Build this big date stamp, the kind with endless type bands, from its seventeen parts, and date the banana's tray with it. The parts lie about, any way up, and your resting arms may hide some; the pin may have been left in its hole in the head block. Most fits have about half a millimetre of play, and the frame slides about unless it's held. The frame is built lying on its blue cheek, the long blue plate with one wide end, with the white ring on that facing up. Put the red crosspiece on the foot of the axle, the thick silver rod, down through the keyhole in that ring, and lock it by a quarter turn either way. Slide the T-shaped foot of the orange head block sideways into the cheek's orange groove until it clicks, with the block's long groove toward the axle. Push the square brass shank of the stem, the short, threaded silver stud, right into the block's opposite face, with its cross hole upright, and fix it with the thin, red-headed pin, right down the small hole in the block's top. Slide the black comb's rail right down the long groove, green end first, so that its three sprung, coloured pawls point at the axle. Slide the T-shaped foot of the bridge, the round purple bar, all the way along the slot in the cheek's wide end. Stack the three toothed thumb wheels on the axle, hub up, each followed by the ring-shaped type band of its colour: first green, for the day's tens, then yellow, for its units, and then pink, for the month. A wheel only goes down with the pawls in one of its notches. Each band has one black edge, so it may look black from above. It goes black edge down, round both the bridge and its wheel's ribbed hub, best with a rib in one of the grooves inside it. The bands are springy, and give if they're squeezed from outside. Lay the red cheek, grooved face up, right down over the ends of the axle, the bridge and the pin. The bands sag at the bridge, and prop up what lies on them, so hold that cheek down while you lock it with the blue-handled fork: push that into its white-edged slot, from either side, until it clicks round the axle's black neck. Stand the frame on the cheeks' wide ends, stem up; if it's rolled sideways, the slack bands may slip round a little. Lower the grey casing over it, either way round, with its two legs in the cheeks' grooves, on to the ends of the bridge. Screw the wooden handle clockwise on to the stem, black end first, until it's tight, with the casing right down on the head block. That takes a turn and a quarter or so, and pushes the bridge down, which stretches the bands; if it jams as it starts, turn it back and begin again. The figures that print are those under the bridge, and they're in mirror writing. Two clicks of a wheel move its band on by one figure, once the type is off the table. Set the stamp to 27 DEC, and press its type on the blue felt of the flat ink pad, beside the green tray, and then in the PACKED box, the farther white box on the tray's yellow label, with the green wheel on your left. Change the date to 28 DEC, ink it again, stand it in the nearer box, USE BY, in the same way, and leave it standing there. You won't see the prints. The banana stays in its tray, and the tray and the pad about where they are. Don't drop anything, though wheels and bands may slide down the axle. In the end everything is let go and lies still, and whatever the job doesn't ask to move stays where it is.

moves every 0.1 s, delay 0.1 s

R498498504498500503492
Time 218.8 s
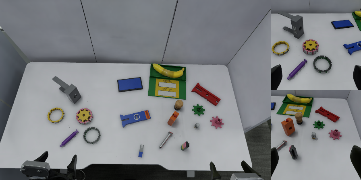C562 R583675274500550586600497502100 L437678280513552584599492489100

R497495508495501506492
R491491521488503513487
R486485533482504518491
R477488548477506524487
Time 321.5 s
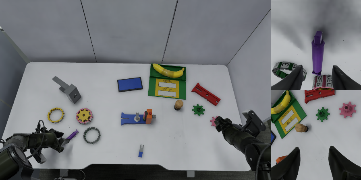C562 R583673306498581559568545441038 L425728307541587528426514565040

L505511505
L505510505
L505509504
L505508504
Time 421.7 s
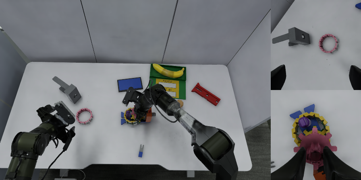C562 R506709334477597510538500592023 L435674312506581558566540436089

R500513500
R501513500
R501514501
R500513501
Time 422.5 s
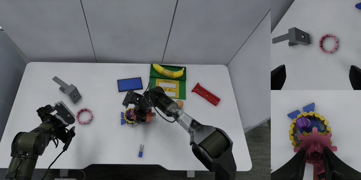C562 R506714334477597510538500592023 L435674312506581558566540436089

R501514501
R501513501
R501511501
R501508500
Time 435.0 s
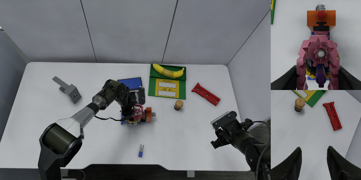C562 R582672307499579561583467546034 L499710336529596502504501400051

L501513496
L501514496
L500515495
L500514495
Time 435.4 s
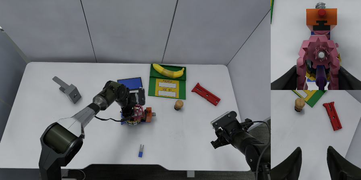C562 R582672307499579561583467546034 L499713336530596502504501400051

L500514495
L500514496
L500513496
L500514496
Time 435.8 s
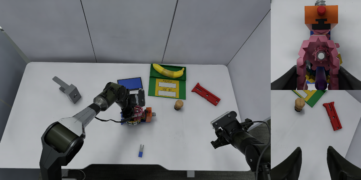C562 R582672307499579561583467546034 L499715336530596502504501400051

L500515496
L500514496
L500511495497499500500
L499508495
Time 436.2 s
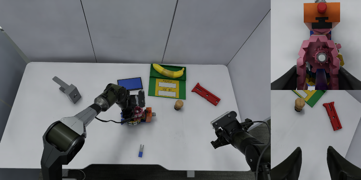C562 R582672307499579561583467546034 L500717336530596502504501400051

L499507495
L500507495
L500506495
L500505496
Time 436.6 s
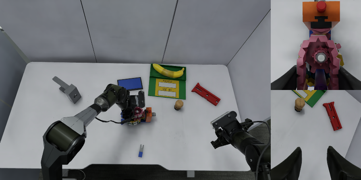C562 R582672307499579561583467546034 L499718336529596501504500400051

L500503498
hold
hold
hold
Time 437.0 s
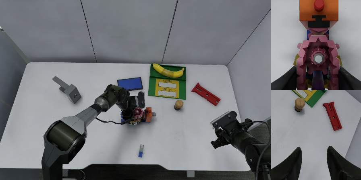C562 R582672307499579561583467546034 L500719335530596500505498400051

hold
R501501508498500500506 L499500500500500500539
R502501515496499499506 L499500500500500500539
R505503529493497498507 L500500500500500500526
R508510541489496498500 L500500499500501500507
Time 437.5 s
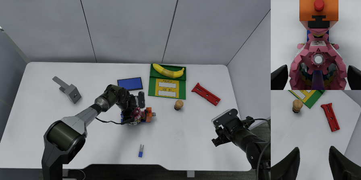C562 R583670310499579561582466546040 L500719335530596500505498400086

R513521555485494498508 L498496499
R518529564483492499506 L497493499
R522540566483491500508 L494483499
R525547564483491501506 L493474499
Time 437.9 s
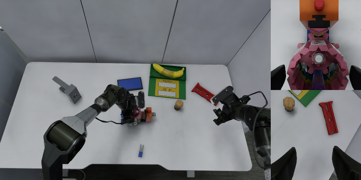C562 R589677329498588547578472556049 L499719335530596500504498400089

R525550554486492502507 L485461499502498500500
R524552546487492503505 L479452501503497500500
R525558539488493505508 L464448501507492501500
R527564537488492506506 L451448500509487502500
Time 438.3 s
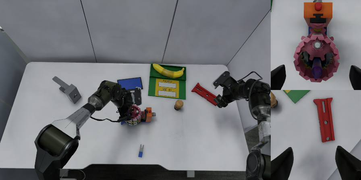C562 R599693347493594533573482566059 L495708335531595501506499400089

R526566530489493506508 L438450495512482502500
R524564524490493506506 L431452490513480502500
R517552516492495506505 L432457485513480502500
R512541510494496505500 L436461484514480502500
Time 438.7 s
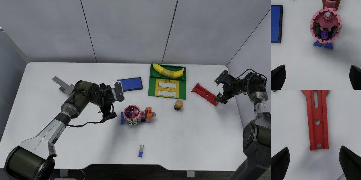C562 R609714358487596523569493572068 L475691333528594518525511404089

R506528504496497504500 L435466477515478502500
R503520502497498504500 L432468471516476503500
R499512500497498503500 L435473466517476503500
R497507499498499502500 L439477465517477503500
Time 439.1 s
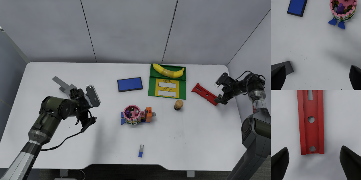C562 R613723360483597519567497574070 L454680324521590538547525416089

R496504497 L452484470514481503500
R496504497 L463489476511485502500
R496504497 L475493484508489502500
R496503497 L482495489507492502500
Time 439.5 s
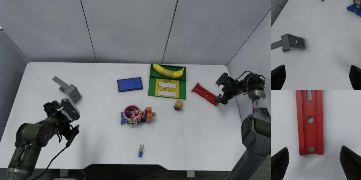C562 R613723361483597519567497574070 L438675314510584553563536431089

R496503497 L489496495505495501500
R496503497 L493496499503497501500
R497503497 L496496501
R498503498 L497497502
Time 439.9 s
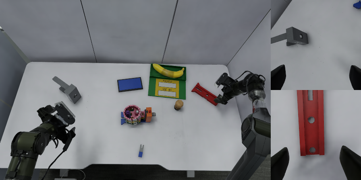C562 R612724360482597518567498574070 L435675312507582556566539435089

R499501499 L497497502
L497496502
L498497502
L499497501
L499497501
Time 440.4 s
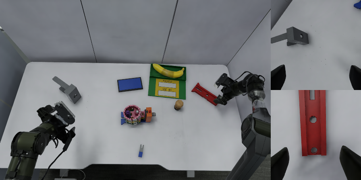C562 R612724360482597518567499574070 L435674312507582557566539436089

L499498501
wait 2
R499503500
R497506501
R496512502
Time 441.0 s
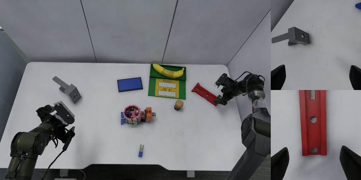C562 R612725359481597517567500574070 L435674312506582558566540437089

R496516504
R495517505500500500500
R496512505
R497509505
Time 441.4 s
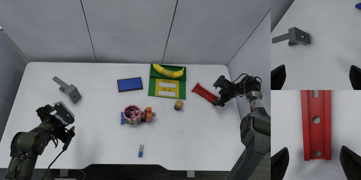C562 R611729359481597515567502574070 L435674312506581558566540437089

R498507505
R498508505
R497509505
R497509505
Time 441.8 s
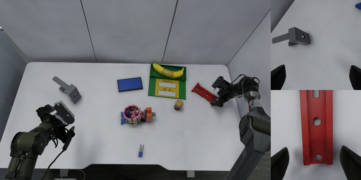C562 R610732360480597515567502574070 L435674312506581558566540436089

R497509505
R498506504
R499504504
R499502504502499500460
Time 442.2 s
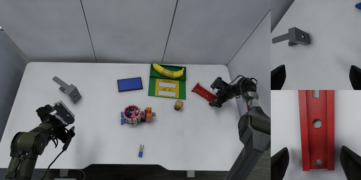C562 R610734360480597515567502574070 L435674312506581558566540436089

R499501503502499500460
R499500503502500500460
R500500503501500499460
R500500503501500499460
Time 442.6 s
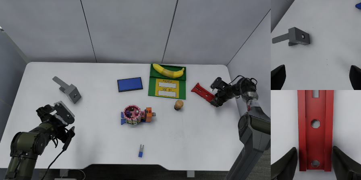C562 R609734360480597515566502575046 L435674312506581558566540436089

R500500503501500500460
R500500503
R500501502
hold
hold
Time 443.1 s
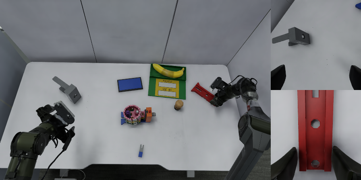C562 R609734361480597516567501575046 L435674312506581558566540436089

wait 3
R500497500
R501494500
R499485500
R498475500
R485466502501497499490
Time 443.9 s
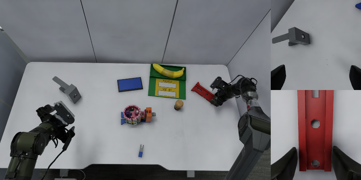C562 R609734361480597517566501575046 L435674312506581558566540436089

R473459503501495499490
R451456505502490499490
R435456506503486499490
R424457502503484500490
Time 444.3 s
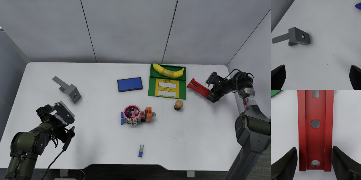C562 R596723365479596517558498581046 L435674312506581558566540436089

R419458498503483500490
R419460490502483500490
R419462485501483500490
R421466476500482499490
